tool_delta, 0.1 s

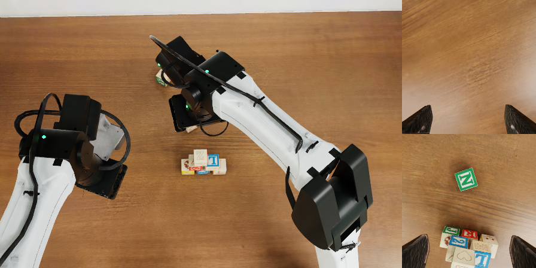R 15 741 354, -4 97 23, 97 -2 24, 65. L -177 754 220, 5 99 12, 94 0 -34, 66. Camera 888, 3 92 39, 100 -3 0

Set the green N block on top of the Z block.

R526493523506498480501 L500500500500500500501
